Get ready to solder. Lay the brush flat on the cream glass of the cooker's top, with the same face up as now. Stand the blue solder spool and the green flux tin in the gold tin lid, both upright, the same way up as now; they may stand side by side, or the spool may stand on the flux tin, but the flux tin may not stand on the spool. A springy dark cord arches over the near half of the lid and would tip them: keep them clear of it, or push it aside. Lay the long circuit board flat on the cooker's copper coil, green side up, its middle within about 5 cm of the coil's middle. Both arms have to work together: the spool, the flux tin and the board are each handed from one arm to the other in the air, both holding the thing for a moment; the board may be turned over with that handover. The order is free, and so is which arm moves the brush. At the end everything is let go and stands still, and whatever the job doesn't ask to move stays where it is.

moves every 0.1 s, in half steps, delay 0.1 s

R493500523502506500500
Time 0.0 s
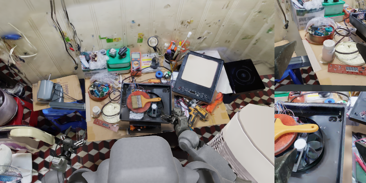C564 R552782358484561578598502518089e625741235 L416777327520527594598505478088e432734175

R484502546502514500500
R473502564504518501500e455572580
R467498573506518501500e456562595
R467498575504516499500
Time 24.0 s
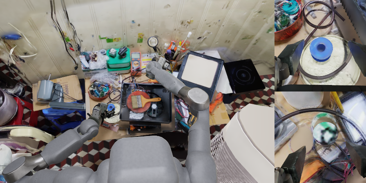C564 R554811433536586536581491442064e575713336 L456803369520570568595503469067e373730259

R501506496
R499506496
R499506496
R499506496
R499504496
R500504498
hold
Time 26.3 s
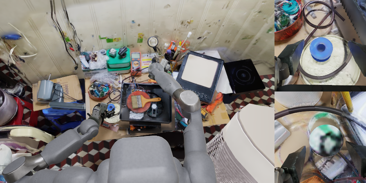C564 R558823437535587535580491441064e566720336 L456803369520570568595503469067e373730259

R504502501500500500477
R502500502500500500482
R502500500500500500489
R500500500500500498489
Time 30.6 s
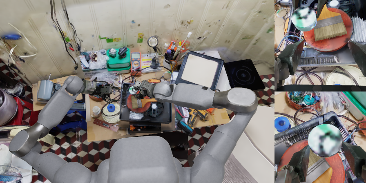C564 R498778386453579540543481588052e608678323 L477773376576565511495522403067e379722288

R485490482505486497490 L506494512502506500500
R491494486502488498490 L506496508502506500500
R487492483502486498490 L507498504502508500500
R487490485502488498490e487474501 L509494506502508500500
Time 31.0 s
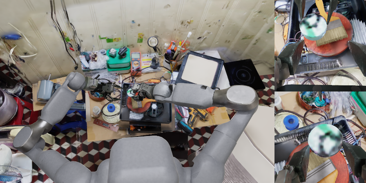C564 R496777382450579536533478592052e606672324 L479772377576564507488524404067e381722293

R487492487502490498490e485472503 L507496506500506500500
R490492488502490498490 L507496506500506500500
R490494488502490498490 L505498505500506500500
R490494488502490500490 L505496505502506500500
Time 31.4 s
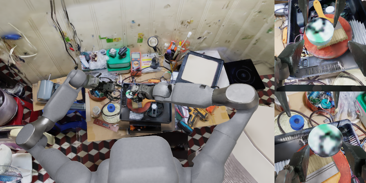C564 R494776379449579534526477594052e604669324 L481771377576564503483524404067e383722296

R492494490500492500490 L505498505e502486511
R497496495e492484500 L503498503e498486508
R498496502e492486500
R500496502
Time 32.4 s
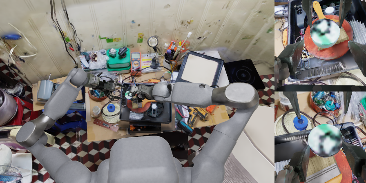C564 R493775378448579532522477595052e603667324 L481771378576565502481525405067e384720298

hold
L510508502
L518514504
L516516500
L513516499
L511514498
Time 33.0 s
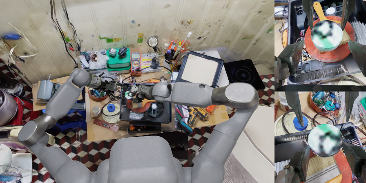C564 R492775378447579532522477595052e603667324 L484772379577564502482525405067e385721299

L513514499
L513512499
L513512499
L511512498
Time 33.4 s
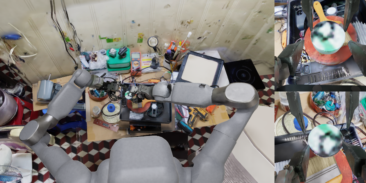C564 R492775377447579532522477595052e603667324 L486774379577564502482525405067e386722299

L507510497498500502473
L502506498498500502473
L498504500500500500479
L500502502500498500488
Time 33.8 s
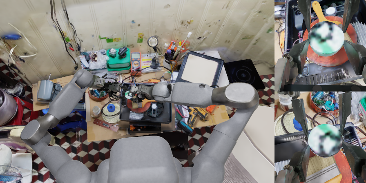C564 R493775378448579532523477595052e603667324 L487776378576565501481524405053e387723300

L500502502500498500487e498492502
L500502502500498500488e498492502
hold
hold
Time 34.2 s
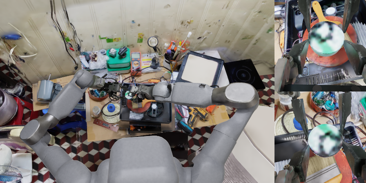C564 R493775378448579532523477595052e603667324 L487776378576564501482524405053e386722300

hold
hold
R500500500500500500515
R500498498500500500515
R500498498500500500512
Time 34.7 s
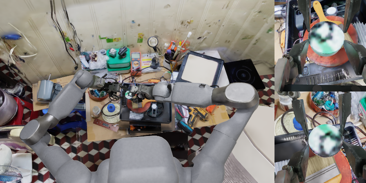C564 R492775377447579532522477595058e603667324 L487776379577564502482525405053e386722300

R506500501 L501498496
R515488497 L485504482495490503490
R524474493 L470510471493478505490
R532478495500498500500 L460514458491470504490
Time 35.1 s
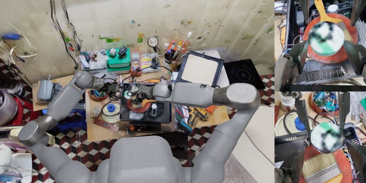C564 R493773376447579531522477595065e604666323 L485777378575566506488522403053e384721297

R537488498498496502500 L465512453491468502490
R543502501496494501500 L464514451491468502490
R545508508496492501500e520496482 L464514451491468502490
R546512512494494501500 L464514451489466504490
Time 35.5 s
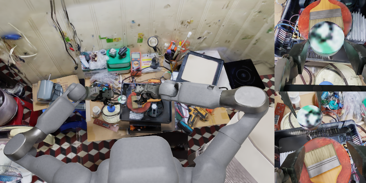C564 R499771374444579526517480596065e609664318 L475780371570569520512516402053e374719281

R548514515494494501500 L466512451489466504490
R546516514496494501500 L467514454491468504490
R546516512496494501500 L467518454491468504490
R545518510494494501483 L471522455491468502490
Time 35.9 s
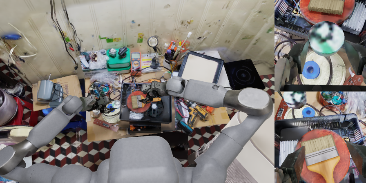C564 R506772375441579519511484598065e612665316 L466784363560573533537510408053e368714268

R545520510494494501483 L473524457489468502490
R545520510494494501486 L475530457489468504490
R545520508493492503495e515522495 L478532462491466504490
R547520510494492501500e513524497 L484540462489466504490
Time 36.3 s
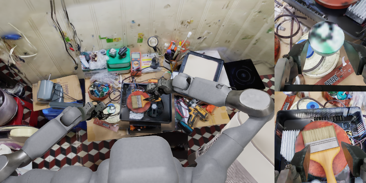C564 R513775376439578511505489599049e614666315 L458790356548577542559506420053e366710258

R544520512494494501500 L488544462489466504490
R541516511493494503500 L493550468489466504490
R543518510493494503500 L497554469489468502490
R545520510494494501500 L503554470489470502490
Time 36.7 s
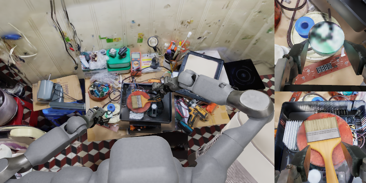C564 R520777376436577503498494600049e616670315 L454799351534581547578504438053e366711256

R539520509496496499500 L504550474491474502490
R531516507496496499500 L507540479494480501490
R520512502 L507522487496490499490
R517512506 L506518491496492499490e503502515
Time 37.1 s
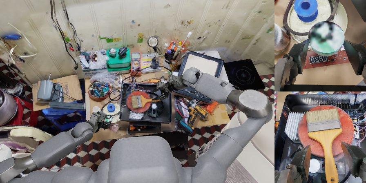C564 R526779377436576498494497600049e616672315 L453808347524584548588503452053e367717257

R516512502498498500500 L502518492496490499490e502502517
R518512502 L504518493498490502490
R518512504 L503516495498490502490
R514510501498498500500 L506516491496492499490
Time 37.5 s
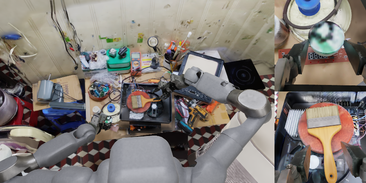C564 R528780378435576497493498600049e616672316 L453811346519586548591503458053e368718259

R514510501 L504514493496492499490
R516510503 L501514494498492500490e501500515
R512508503498500498500 L505512495498494498490e500496516
R510508502 L503506497
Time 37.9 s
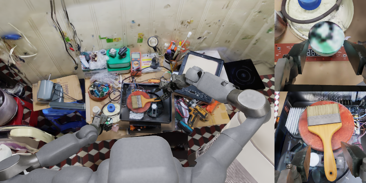C564 R529780378435576495491499600049e616673316 L453814345517586547593502463053e369720260

R508506502
R504506499
R504506499
R504504501
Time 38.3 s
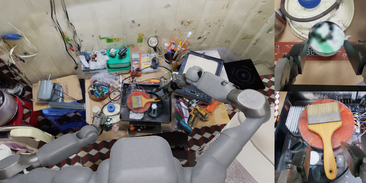C564 R530781378435576495491499600049e615673316 L453815345517587547593502464053e368719261

R504504501
hold
hold
hold
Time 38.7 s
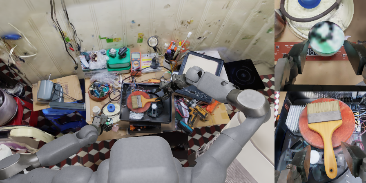C564 R530781378436576495491500600049e615673316 L453814345517586547593502464053e369720261

hold
R500508502 L503514505
R499516504 L506528512
R497526503 L506534518
R495530505 L506532520
R493532505 L508522526504500501490
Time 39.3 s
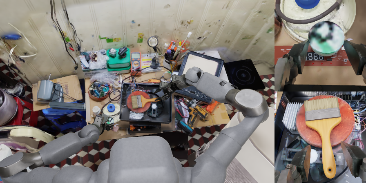C564 R530785379436577495492499600049e614675318 L455819347517586547593501464053e370723263

R491532504 L511516531
R485530501 L510514529511500496490e506504518
R482530500 L506512528518500494490e500498508
R480524498 L501514513515500495490
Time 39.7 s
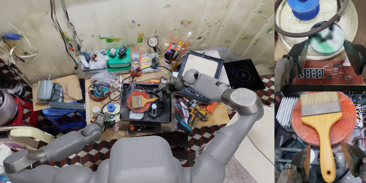C564 R529791379436577495492500600049e612678320 L457822353519583553593502464053e372726266

R482520498 L501512506513500495490
R484514498 L502510502509500496490
R488506499 L498510500
R488504499e500514502 L500506500506500499490
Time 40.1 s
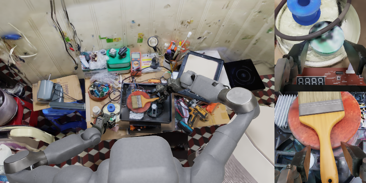C564 R526795379436577495491500600049e610680322 L458823355521577560594502465053e372726265

R488506499e499516504 L502504500509502498490
R488510499 L501508496507502495490
R488512499 L496506501509500496490
R488508499 L496508499
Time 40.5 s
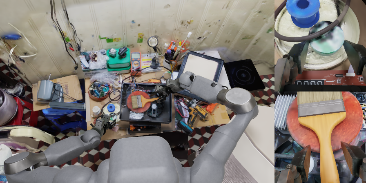C564 R524797379436577495492500600049e610682323 L458824356524573564593501464053e372726264

R492502498500498502460 L499508496502500500514
R496498501500498502460 L500502500500500500513
R498498500500498500461 L500502498500500500510
R496498499500500500480
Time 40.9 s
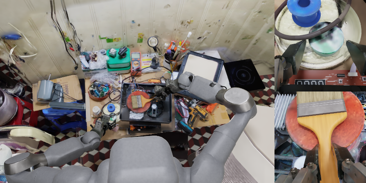C564 R524798379436576494491500600021e609683323 L458824356524572566593501465063e372727264

R496498499500500500479
R496498499500500500479
hold
hold
hold
